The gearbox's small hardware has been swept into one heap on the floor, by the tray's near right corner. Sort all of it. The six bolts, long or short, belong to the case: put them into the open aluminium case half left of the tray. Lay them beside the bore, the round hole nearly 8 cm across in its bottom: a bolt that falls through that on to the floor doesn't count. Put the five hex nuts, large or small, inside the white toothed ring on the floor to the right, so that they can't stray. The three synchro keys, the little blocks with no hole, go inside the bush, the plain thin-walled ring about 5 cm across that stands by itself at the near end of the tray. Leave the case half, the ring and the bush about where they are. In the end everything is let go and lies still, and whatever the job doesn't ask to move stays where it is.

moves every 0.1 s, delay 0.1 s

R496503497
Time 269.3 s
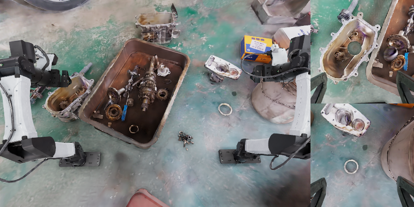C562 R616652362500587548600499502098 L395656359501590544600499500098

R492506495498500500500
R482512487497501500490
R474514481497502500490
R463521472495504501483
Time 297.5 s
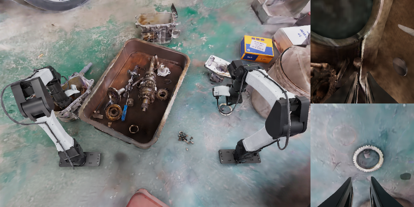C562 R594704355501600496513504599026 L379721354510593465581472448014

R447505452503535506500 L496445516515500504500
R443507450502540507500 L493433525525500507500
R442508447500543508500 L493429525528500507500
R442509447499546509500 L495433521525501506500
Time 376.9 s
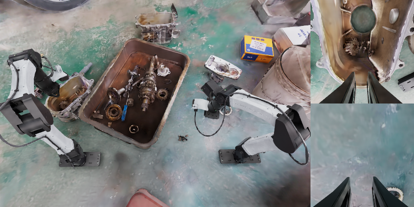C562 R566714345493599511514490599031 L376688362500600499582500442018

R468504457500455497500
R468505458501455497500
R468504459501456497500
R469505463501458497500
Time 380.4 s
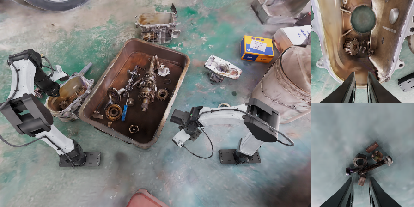C562 R543729321502600500431502572024 L376688362500600499582500442018

R500501499
R501501499499501500477
R501500499499500500477
R501500500499500500494
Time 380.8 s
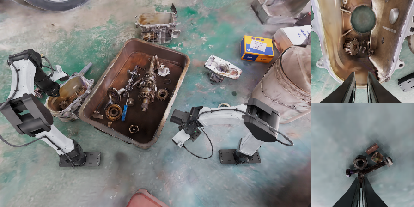C562 R543729320502600499431502573007 L376688362500600499582500442018

R501500500500500500495
R501500500500500500495
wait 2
R499492502502500503495
R497483502503500506495
R494468503505500511495
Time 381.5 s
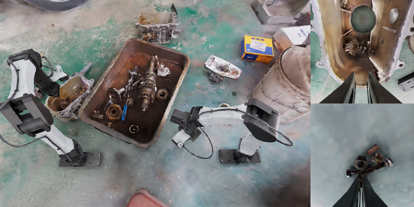C562 R542729320501600499431502573007 L376688362500600499582500442018

R493456504507500514495
R486454503506505513495
R480457503503510510495
R462455505500521509495
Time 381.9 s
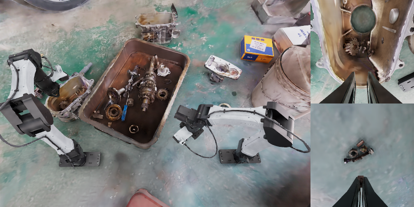C562 R540718321490599504433490574007 L376688362500600499582500442018

R447450506498529509495
R435451507496536509495
R432456507494540509495
R428460507493542510495
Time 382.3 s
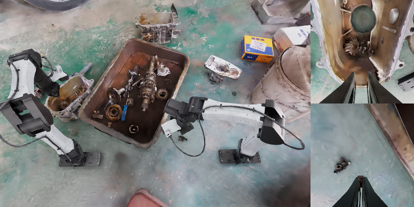C562 R523702323483598506455487589007 L376688362500600499582500442018

R425463508492543510495
R425473507492542510495
R427481507492540509495
R437499506492534507495
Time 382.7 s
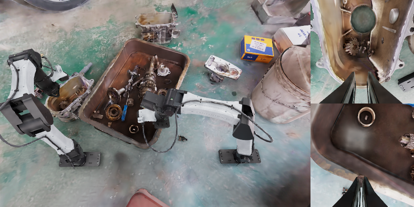C562 R497692325477597506494492599007 L376688362500600499582500442018

R443512507494529507495
R457534507495521504495
R466549506497515502495
R474553505499509501495
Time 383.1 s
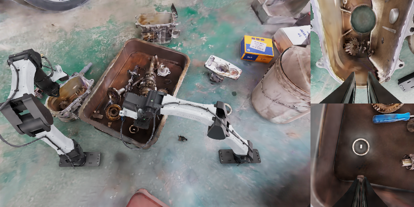C562 R479699328472596507521499598007 L376688362500600499582500442018

R481553503500505500495
R490549501500502498495
R495546501500501496495
R498535500500501496495
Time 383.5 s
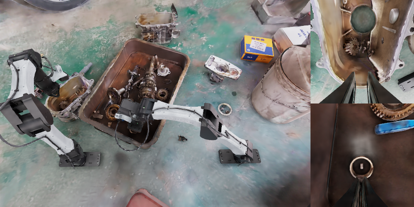C562 R471714330469595508526500597007 L376688362500600499582500442018

R500525500500501496495
R501515499
R501510499
R500506500
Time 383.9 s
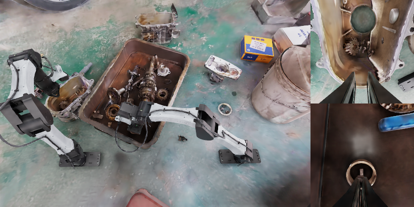C562 R470721330472596507526500597007 L376688362500600499582500442018

R500504499
R500504499
R500504499
R500504500
R500503500
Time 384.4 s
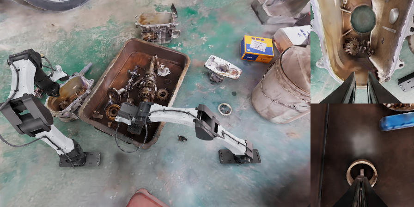C562 R470721329472596507526501597007 L376688362500600499582500442018

hold
hold
hold
hold
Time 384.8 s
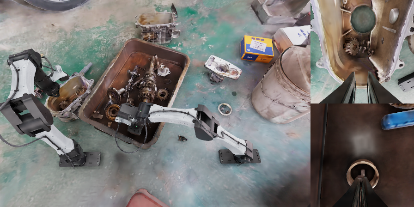C562 R470722329473596507526500596007 L376688362500600499582500442018

hold
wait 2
R498503500
R497506501
R497508501
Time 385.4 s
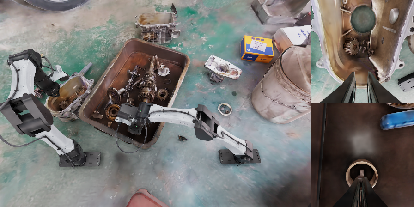C562 R470722329473596508526500596007 L376688361500600499582500442018

R497508501
R498504500500500501514
R498501500500500501508
hold
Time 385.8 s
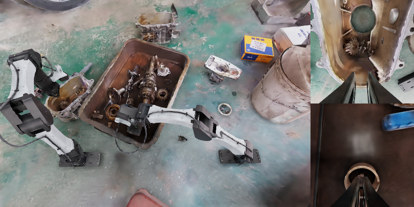C562 R469725330472596508526500596013 L376688361500600499582500442018

hold
hold
hold
hold
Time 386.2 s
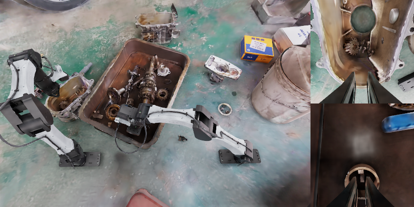C562 R469725330472596508526500596015 L376688361500600499582500442018

R499488500501500502500 L505500498500500500537
R497475501501500505500 L510500497500500500537
R498460501502500507500 L524500492500499499517
R499447501502500508500 L538498488501498499500
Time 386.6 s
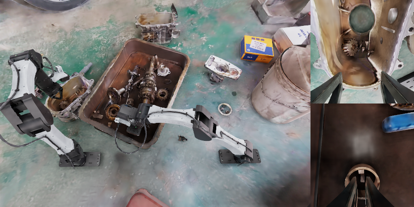C562 R469724330472596508526500596015 L377689361500600498582498442055

R509431498502500506500 L555494483503496499500
R518423495501500504500 L566492481505493498500
R523416496501500503500 L573493480505491497500
R526412497501500504500 L576495480504489496500
